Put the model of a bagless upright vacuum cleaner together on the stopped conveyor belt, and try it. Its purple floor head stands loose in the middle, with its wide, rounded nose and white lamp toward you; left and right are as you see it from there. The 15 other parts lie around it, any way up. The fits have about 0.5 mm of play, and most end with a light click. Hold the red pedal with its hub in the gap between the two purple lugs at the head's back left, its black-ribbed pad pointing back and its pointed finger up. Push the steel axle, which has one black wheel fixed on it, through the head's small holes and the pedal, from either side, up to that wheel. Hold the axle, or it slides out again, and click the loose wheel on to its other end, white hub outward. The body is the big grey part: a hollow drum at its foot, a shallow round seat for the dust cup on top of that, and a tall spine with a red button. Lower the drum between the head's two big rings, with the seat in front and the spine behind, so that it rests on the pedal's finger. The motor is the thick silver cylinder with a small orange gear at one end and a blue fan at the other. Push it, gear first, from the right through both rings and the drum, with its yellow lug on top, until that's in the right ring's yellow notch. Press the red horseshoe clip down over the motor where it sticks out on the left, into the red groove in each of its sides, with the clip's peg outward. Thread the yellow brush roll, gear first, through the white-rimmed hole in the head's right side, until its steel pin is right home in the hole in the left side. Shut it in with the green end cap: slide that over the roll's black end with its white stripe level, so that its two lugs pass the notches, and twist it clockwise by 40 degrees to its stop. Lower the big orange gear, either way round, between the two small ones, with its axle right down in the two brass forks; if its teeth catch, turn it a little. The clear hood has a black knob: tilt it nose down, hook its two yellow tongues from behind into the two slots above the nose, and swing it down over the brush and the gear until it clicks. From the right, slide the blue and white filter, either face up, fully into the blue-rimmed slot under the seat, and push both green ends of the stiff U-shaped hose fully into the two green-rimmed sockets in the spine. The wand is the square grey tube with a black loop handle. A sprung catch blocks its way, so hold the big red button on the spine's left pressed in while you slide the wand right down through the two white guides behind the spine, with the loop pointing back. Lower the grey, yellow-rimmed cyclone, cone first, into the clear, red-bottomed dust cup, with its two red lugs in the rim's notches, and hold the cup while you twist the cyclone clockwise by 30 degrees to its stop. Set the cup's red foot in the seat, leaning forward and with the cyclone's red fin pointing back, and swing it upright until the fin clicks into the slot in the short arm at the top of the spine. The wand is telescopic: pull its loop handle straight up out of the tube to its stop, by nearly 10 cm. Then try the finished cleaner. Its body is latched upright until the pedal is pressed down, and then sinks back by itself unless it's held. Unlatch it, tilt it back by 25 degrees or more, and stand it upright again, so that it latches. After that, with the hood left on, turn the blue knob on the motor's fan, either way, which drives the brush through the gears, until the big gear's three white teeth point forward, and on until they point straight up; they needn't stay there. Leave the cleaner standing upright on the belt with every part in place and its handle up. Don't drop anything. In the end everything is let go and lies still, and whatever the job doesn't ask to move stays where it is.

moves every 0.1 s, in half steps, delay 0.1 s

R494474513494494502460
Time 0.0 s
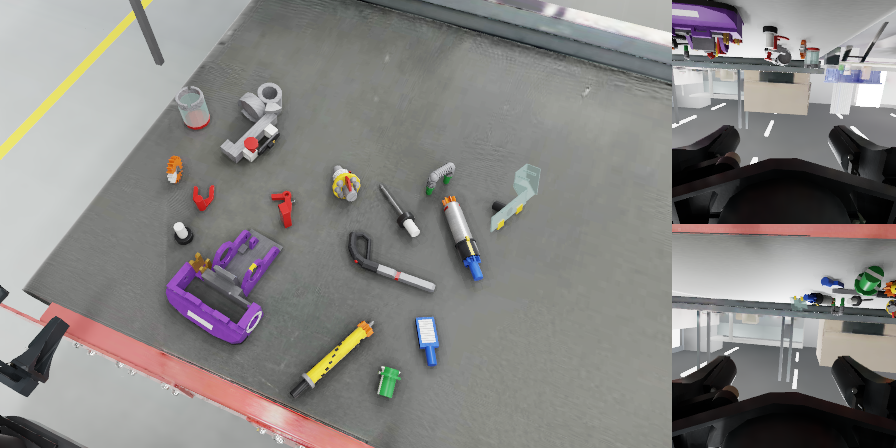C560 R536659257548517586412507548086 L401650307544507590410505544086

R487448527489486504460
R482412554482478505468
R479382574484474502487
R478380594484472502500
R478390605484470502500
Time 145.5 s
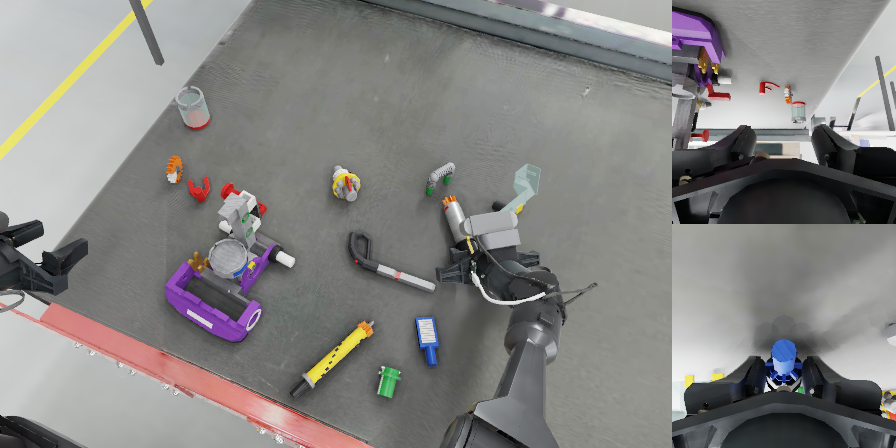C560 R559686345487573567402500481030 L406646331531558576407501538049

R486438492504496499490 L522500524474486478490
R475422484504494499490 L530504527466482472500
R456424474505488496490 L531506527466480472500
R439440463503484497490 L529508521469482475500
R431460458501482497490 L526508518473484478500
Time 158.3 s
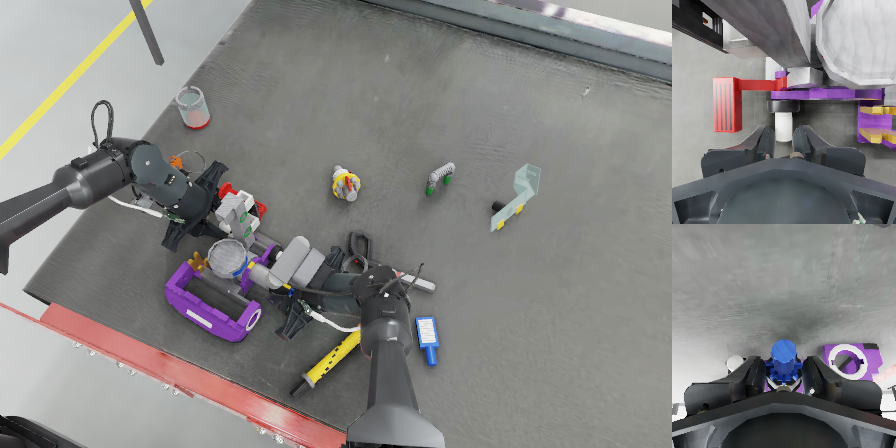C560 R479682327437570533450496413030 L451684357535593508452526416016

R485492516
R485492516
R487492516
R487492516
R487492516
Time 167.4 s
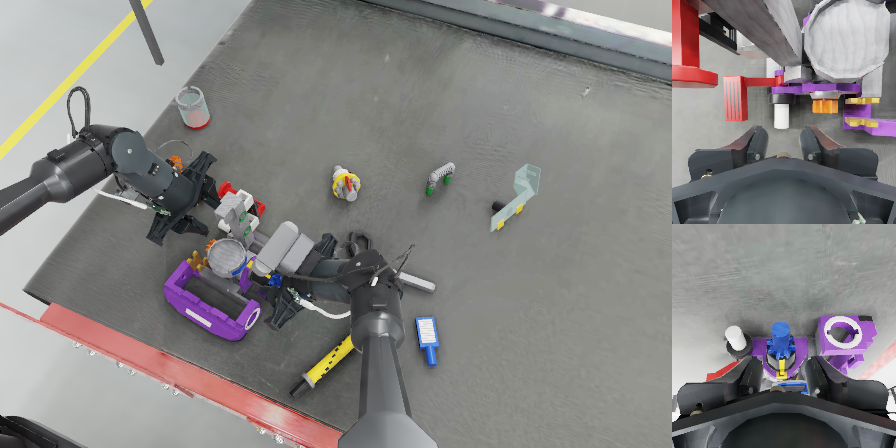C560 R477674328438571533451496413037 L448677356535593508452525416030

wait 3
R517486500501508497500 L498498501504502500510
R536470499503514497500 L493496498506504500510
R556456496503524497500 L490494497511508502506
R570452493505528496500 L486494497513510501500
R559464493503524497500 L489496498513510501500
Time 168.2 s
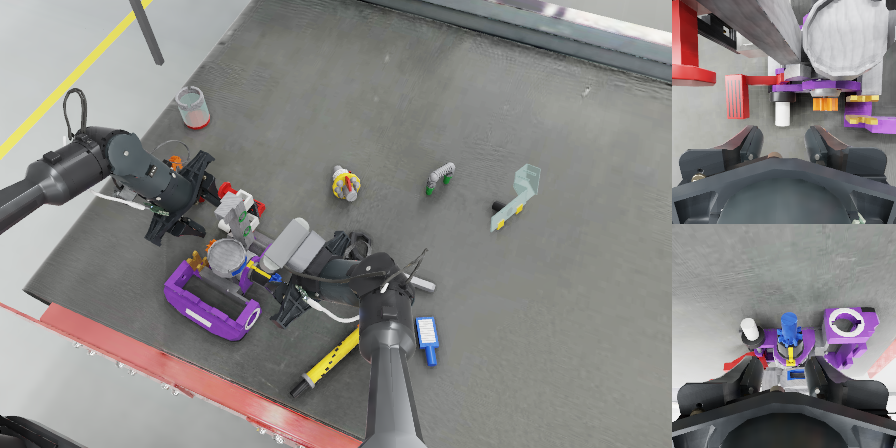C560 R482668327441570540443499418037 L447676357535593511451528417040

R560468490503526497500 L489496500513510501500
R565468486502528495500 L488498502514510503500
R562472487502528495500 L488498502512510504500
R567470485503530497500 L488500502512510504500
R570470482503532497500 L488500502514510503500
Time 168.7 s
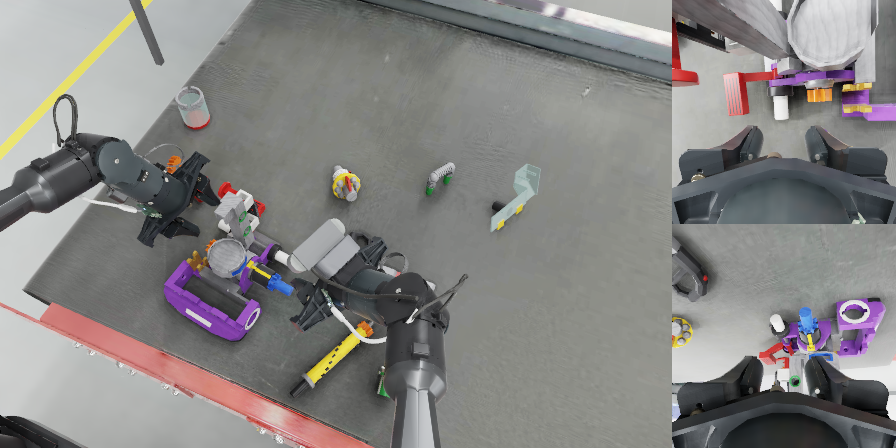C560 R494659324450570551430502429037 L445675356535592517447534423040

R568474483503532497500 L489500504514510503500
R571474479503534497500 L487500505514510503500
R576476475503536497500 L487500505517512504500
R571482477501534497500 L488502507514510503500
R572484475503536497500 L486502508517510504500
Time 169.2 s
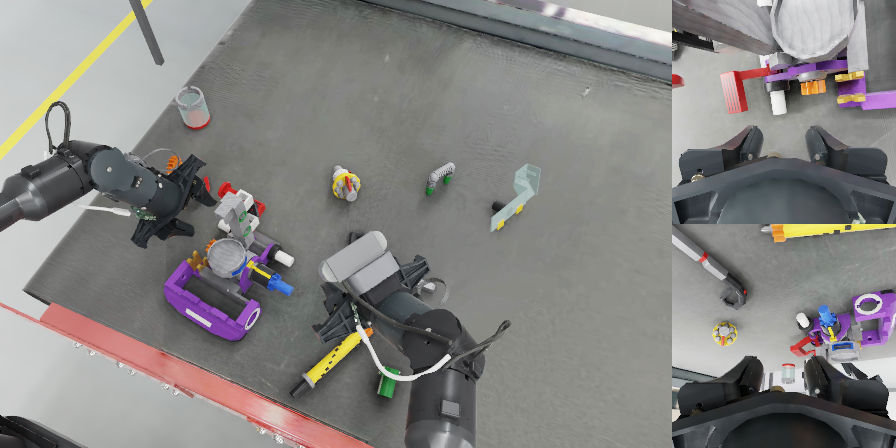C560 R506651318462568563417504445037 L444675356535591522442540429040

R577486471503538497500 L486500508517512504500
R569490478503534497500 L486500509517510504500
R572490475503536497500 L486500509517510504500
R575492467504540499500 L486502509519512506500
R567498474503534497500 L486502509517510506500
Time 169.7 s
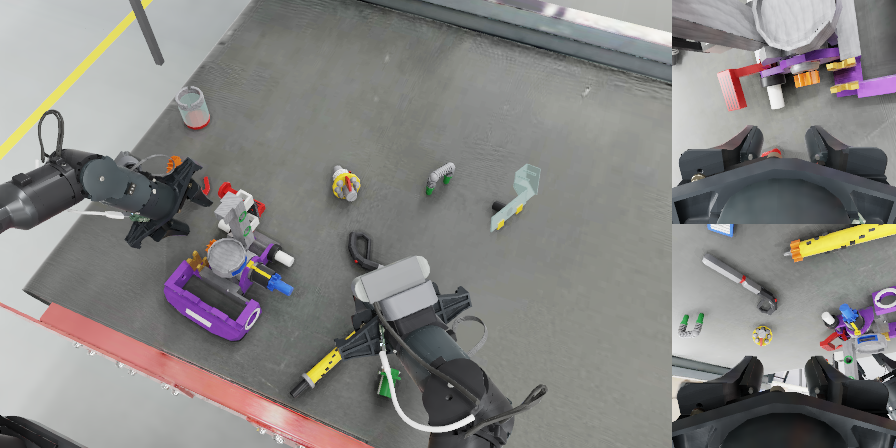C560 R519645309478566572406505467037 L442674356535589528437545437040

R568500472504538499500 L487502511517512506500
R575500465504542499500 L487500511519512506500
R567502473503536497500 L489502511517510506500
R570504469503538497500 L488500513517510506500
R574506463506540498500 L486500514520512507500
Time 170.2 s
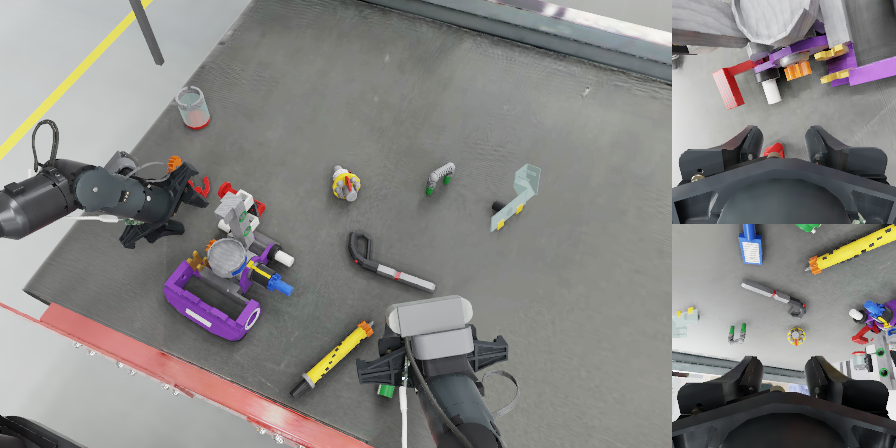C560 R527643300493563577401504488037 L440674357535588534432548445040

R565508473503534497500 L488502513517512506500
R567508468504538499500 L486502514523514509500
R574510457504542499500 L485502516525516510500
R563512470504536499500 L489500515523512509500
R566514464505538496500 L487500518525516510500
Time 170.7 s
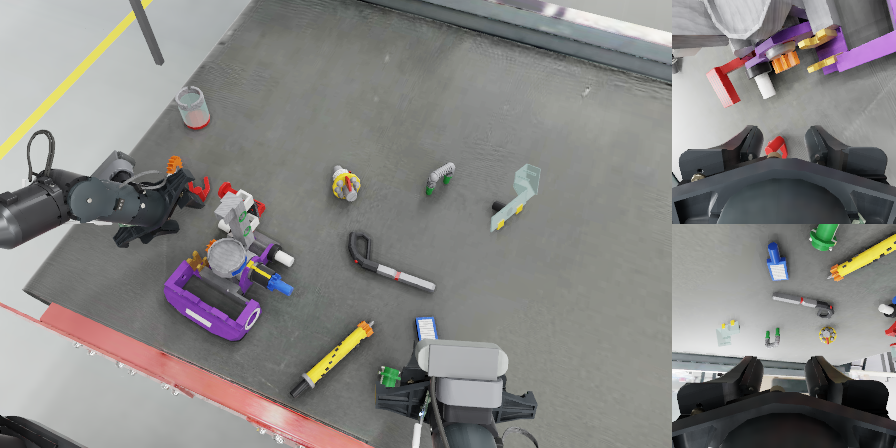C560 R535643290508560579400501509037 L438675357534585539427550454040

R571518456506542498500 L486500518528518511500
R563516468503534497500 L489500515523516510500
R558516472503532497500 L489498517525516510500
R558518472503532497500 L488498519528518513500
R552516480500528496500 L490498519525514510500
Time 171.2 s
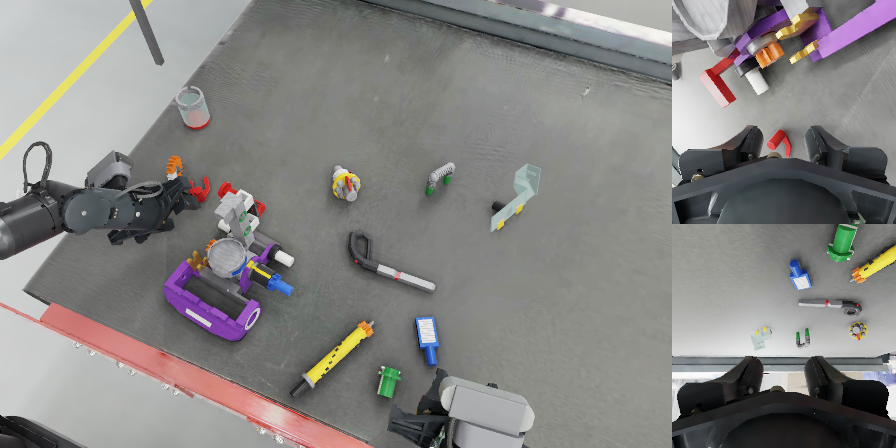C560 R541645281522558579404498528037 L436675357534582546420551468040

R545510494498518494500 L491498521528516511500
R540504504497512493500 L489498521530518512500
R538504509497508493500 L490498523534522515500
R536504510497508493500 L490498523534522517500
R536504510497508493500 L492496524537522518500
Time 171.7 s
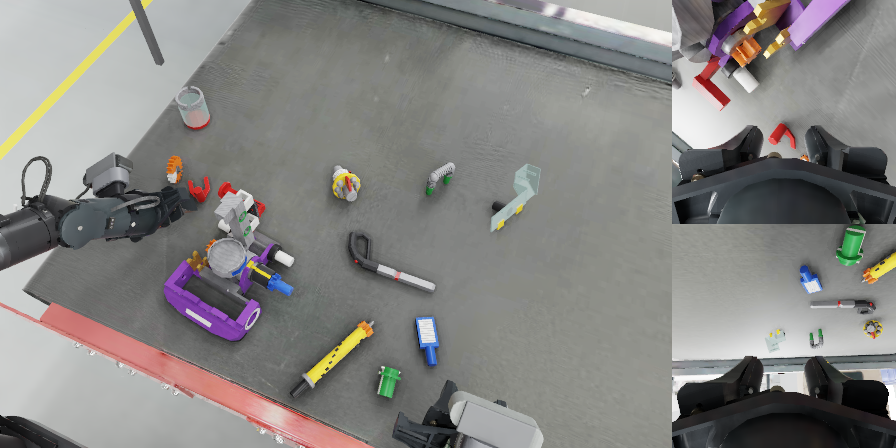C560 R543646278527557577406497535037 L434676359534577554413548486040

R529500508499506492500 L493496526537522518500
R520498507500504496500 L497494525537524518500
R513496506 L501494525536524516500
R508496503 L503494525536524516500
R503496503 L503494525536524516500
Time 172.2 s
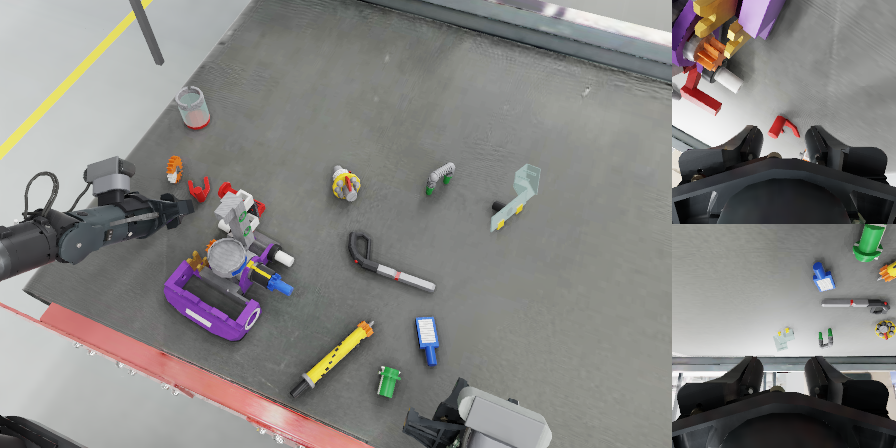C560 R546646279531557576407500538037 L432676360534571561408540504040

R501496502 L505496524534522517500
L505498524532520516500
L507500523530518517500
L506502521528516513500
L508502521527516513500
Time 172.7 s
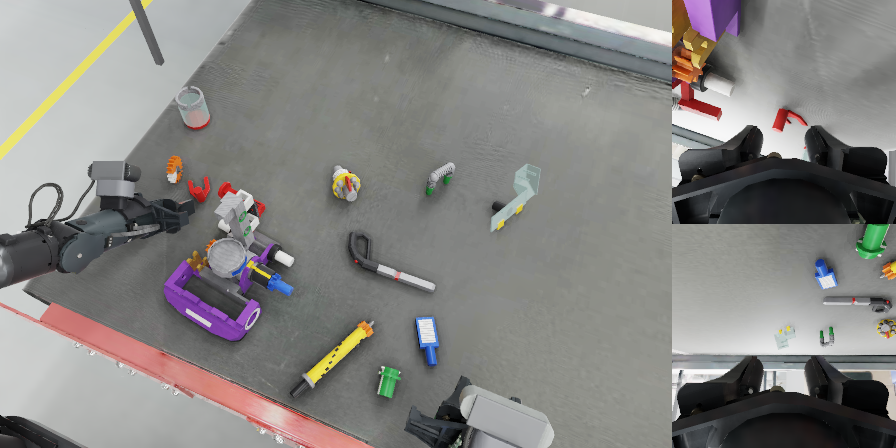C560 R547646279531556576407500538037 L432676362536564568407528522040

L509502518526516512500
L509500518526516512500
L509500518526516512500
L512498519523514510500
L512498519523514510500
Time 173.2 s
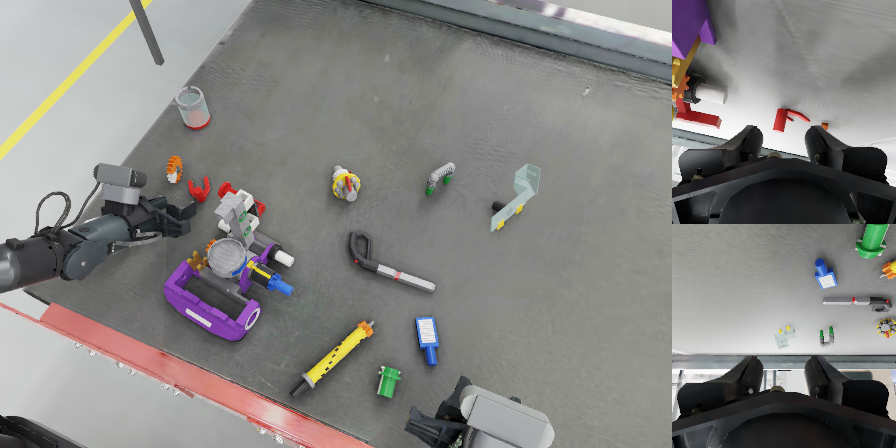C560 R547646279531556577407500538037 L432677364537560571407520532040

L511498517523514510500
L511498517523514509500
L513498517523514509500
L513500518524514508500
L512500519523512509500
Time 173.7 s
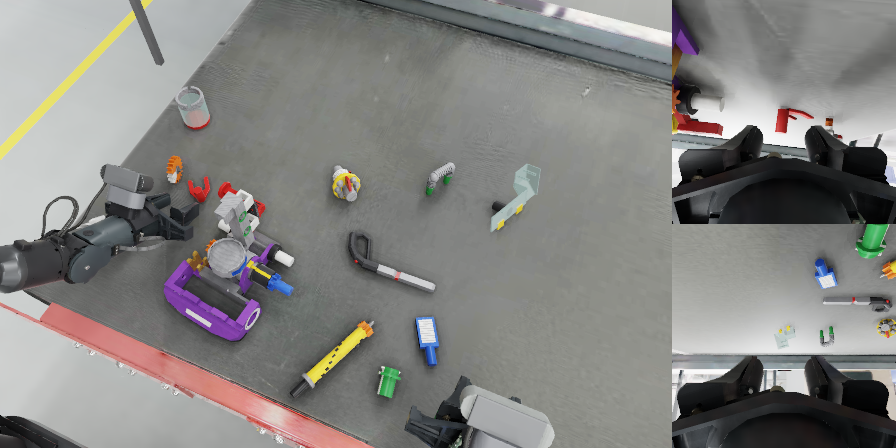C560 R547646279531556576407500538037 L433678365539557573409511540040

L512498519523512509500
L510496515519508506500
L509492514516506503500
L509492512513504499500
L509490512510504498500
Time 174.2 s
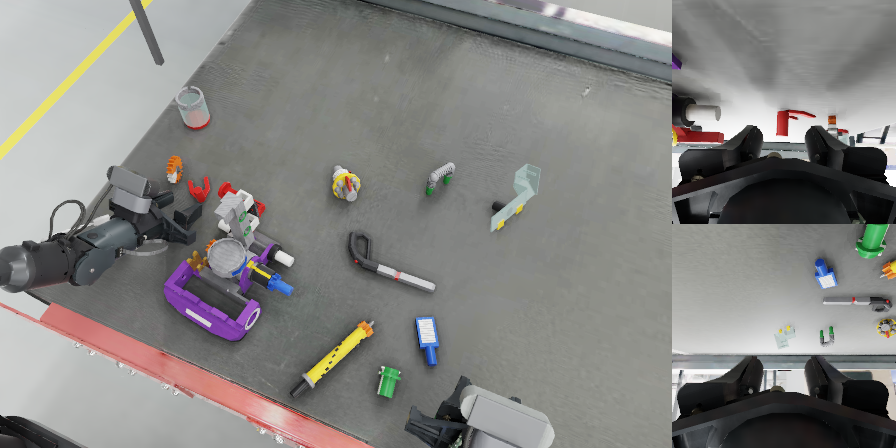C560 R547646279531556576407500538037 L434680366539554574411504544040

L509490512510504498500
L509490512510504498500
L506490511510502498500
L505490509507502497500
L502492506506500498500
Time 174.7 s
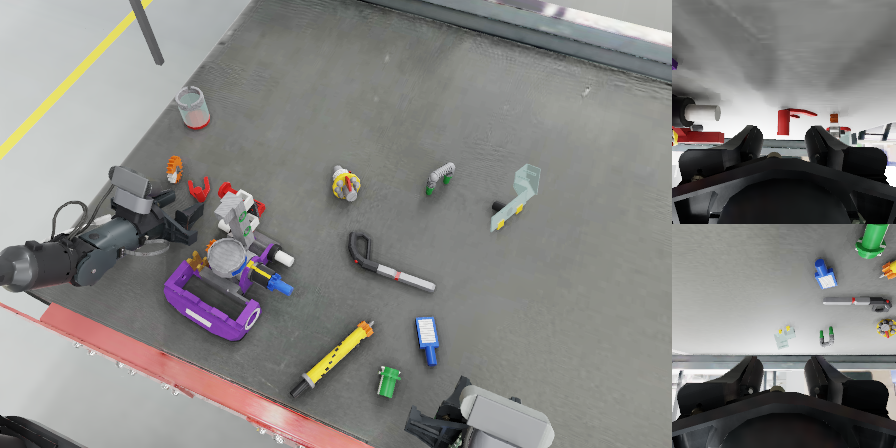C560 R547646279531556576407500538037 L435680367540552575411504545040

L501496504
hold
hold
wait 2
L504504509
L509508518
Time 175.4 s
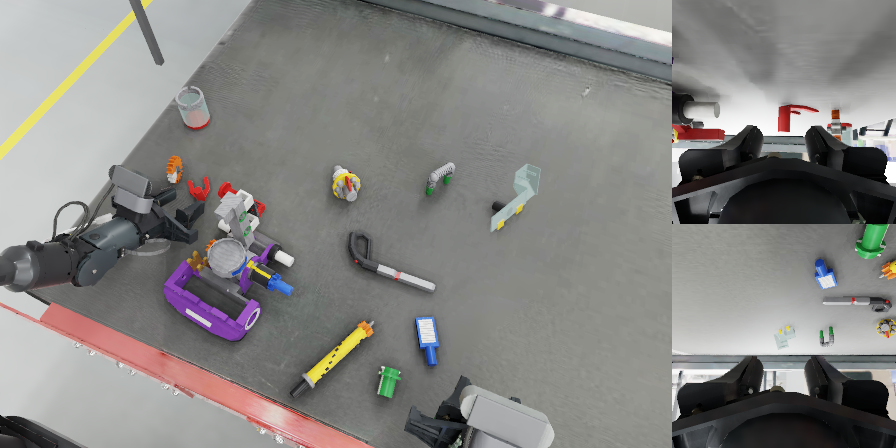C560 R547646279531556576407500538037 L435679367541551576411503546040

L510508520
L509506518
L508504516
L508502514
L506502515
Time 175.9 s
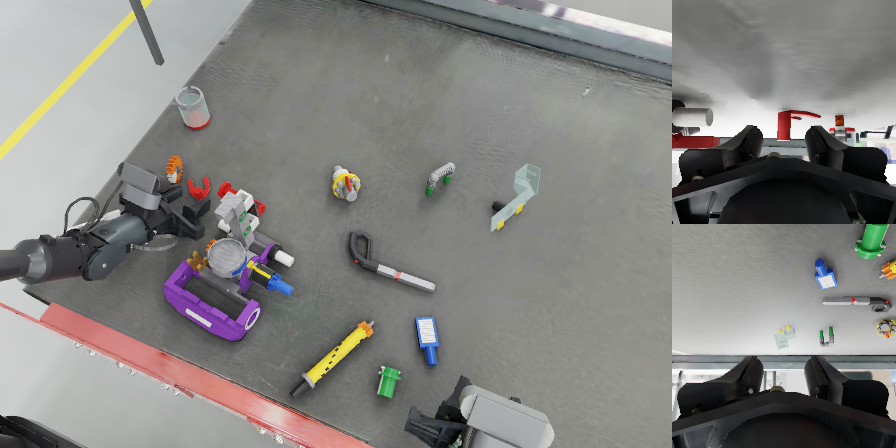C560 R547646279531556576407500538037 L437682370541551576411503546040

L506502515
L508504514
L504500509
L502496506
L501492504
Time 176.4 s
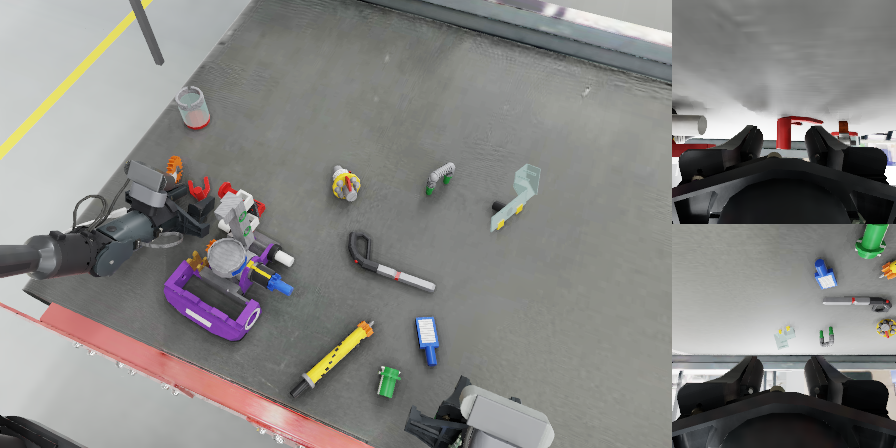C560 R547646279531556576407500538037 L438684372541552575411503546040

L501492504
L501492502
L501492502
L501492502
L501494502
L501494502
L500496500
L500496500
hold
L500498500500500500460
L500498500500502500460
L500496500501502502475
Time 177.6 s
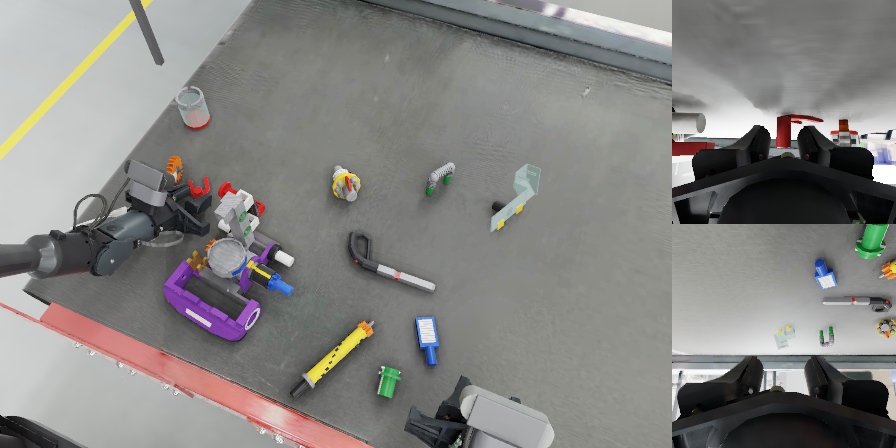C560 R547646279531556576407500538037 L438683373541551576411503546020

L500498500501500502487
L500498500501500502487
L500500500500500500487
hold
hold
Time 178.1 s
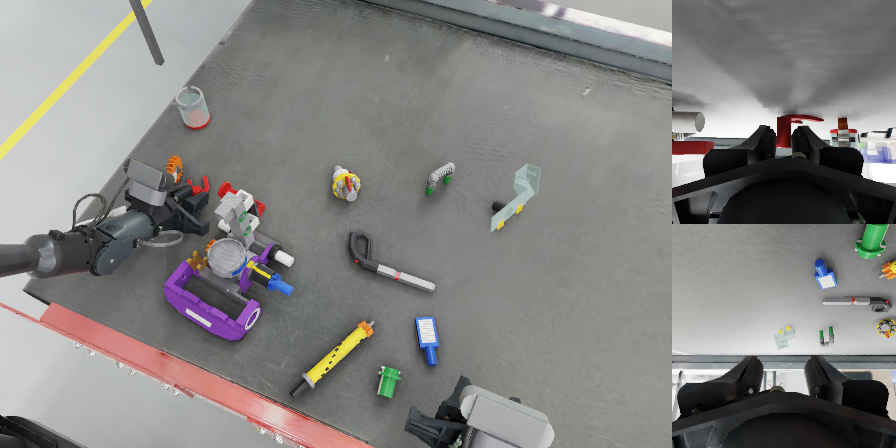C560 R547646279531556576407500538037 L438683373541551576411503546014

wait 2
L500484500
L502468499
L500450500502500499490
L499444498
L501446497506502498490
L501450497507502497490
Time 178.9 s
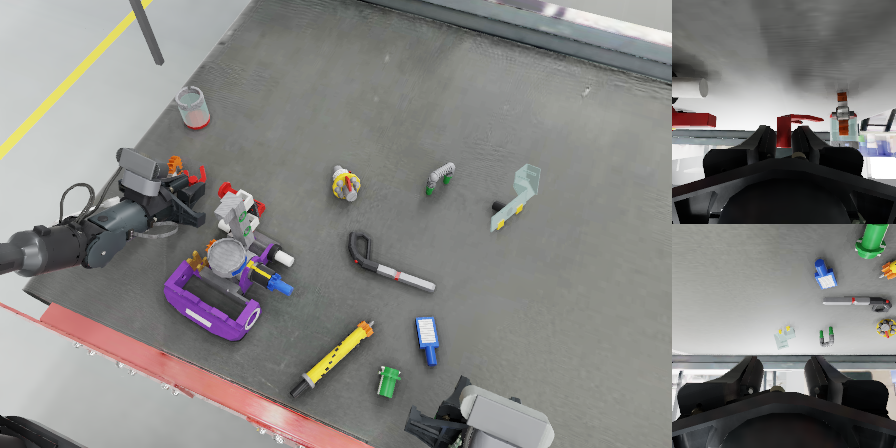C560 R547646279531556576407500538037 L438673373541549577411503546014

L499454498509500495490
L499454496509500495490
L499450496509500495490
L498446494509500495490
L495434491512500491490
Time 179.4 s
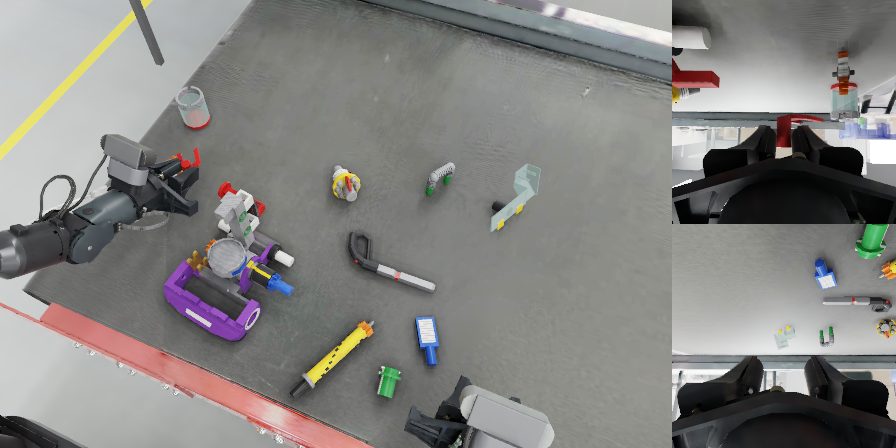C560 R547646279531556576407500538037 L438661373543541580411502547014

L494420489515500490490
L488424490510496488490
L479436491506492487490
L470470494489486483490
L463496499477480479490
